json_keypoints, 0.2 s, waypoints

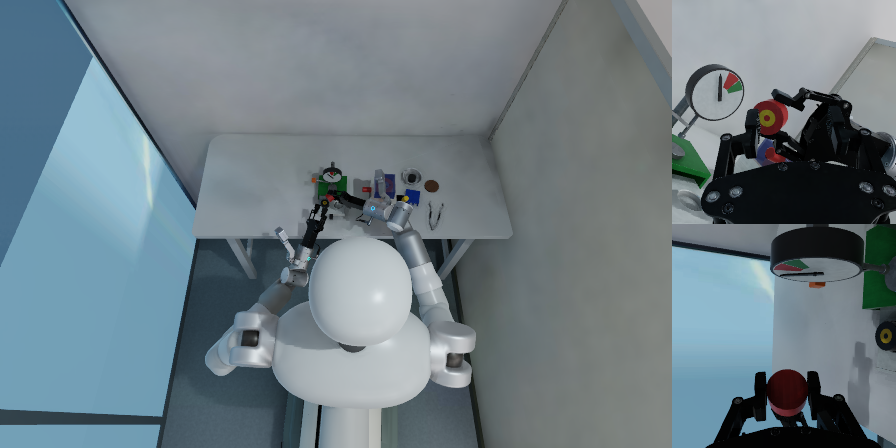R 548 81 158, 43 86 -28, 8 -34 -94, 31. L 487 124 155, 80 -30 52, -59 -50 63, 49. Camera -165 26 1303, 46 3 -89, 7 -100 0
{"right": {"points": [496.1, -22.0, 191.4, 546.2, 89.6, 181.9, 550.2, 72.3, 134.5]}, "left": {"points": [391.1, 159.7, 92.8, 466.8, 106.3, 176.6, 508.0, 141.2, 132.9]}}

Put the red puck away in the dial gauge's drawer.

{"right": {"points": [492.1, -21.9, 192.4, 542.6, 88.3, 183.0, 543.3, 77.6, 144.8]}, "left": {"points": [386.0, 155.1, 88.0, 459.0, 103.9, 175.7, 502.1, 136.7, 130.6]}}
